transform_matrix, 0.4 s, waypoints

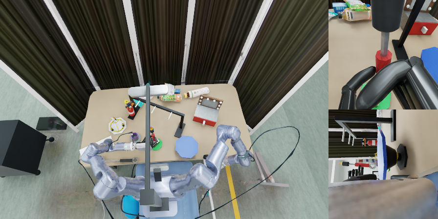R 181 -315 89, 60 78 -16, -9 -13 -99, 24, tips -10 94 126, -24 110 150, -27 73 96, -43 81 86, -57 79 69. L 320 23 167, 65 -57 -50, -56 -81 19, 19, tips 18 88 120, 43 103 141, 37 72 85, 53 78 76, 67 77 62. Camera -114 -38 1331, 48 -2 -88, -6 -100 -1
right matrix: 0.792 -0.091 0.603 0.181 -0.610 -0.128 0.782 -0.315 0.006 -0.988 -0.157 0.089; gripper: 0.024; thumb: -0.010 0.094 0.126; index: -0.024 0.110 0.150; middle: -0.027 0.073 0.096; ring: -0.043 0.081 0.086; little: -0.057 0.079 0.069
left matrix: 0.511 -0.563 0.649 0.320 -0.163 -0.806 -0.570 0.023 0.844 0.185 -0.504 0.167; gripper: 0.019; thumb: 0.018 0.088 0.120; index: 0.043 0.103 0.141; middle: 0.037 0.072 0.085; ring: 0.053 0.078 0.076; little: 0.067 0.077 0.062

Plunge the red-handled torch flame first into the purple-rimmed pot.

right matrix: 0.792 -0.092 0.604 0.181 -0.611 -0.129 0.781 -0.315 0.006 -0.987 -0.158 0.089; gripper: 0.032; thumb: -0.010 0.095 0.125; index: -0.024 0.110 0.149
left matrix: 0.715 -0.474 0.514 0.327 -0.035 -0.758 -0.651 0.037 0.698 0.447 -0.559 0.176; gripper: 0.000
